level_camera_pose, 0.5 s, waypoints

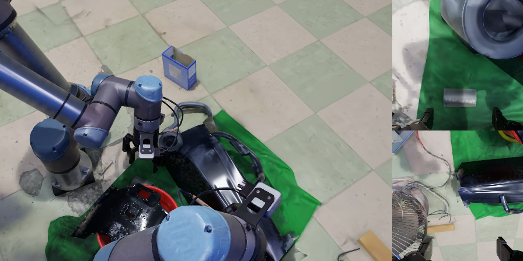R 131 680 191, 46 86 22, -41 -1 91, 88. L -169 1031 540, -14 94 -31, 91 0 -41, 80. Camera 1121, 0 83 55, 100 0 0
R533670298546586522459499591088 L458758385486594469591500459080

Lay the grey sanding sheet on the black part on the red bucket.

L456759384485594469591500458080
